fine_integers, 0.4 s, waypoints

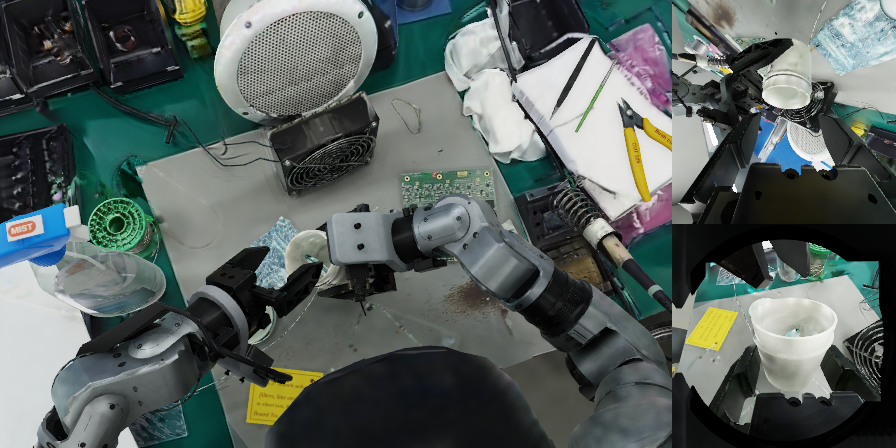R 245 1 62, 13 79 -59, 99 -17 0, 59. L 246 39 128, 45 -70 -56, 54 71 -46, 64. Camera 113 26 714, 25 -8 -96, -29 -96 0
24461,130,6235,-18177,-15369,-9163,5915,24551,3857,12806,4841,22554,-8761,6404

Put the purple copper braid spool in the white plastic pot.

24456,95,6395,-17538,-14685,-9820,1811,24688,4801,14625,4838,22546,-8812,7574
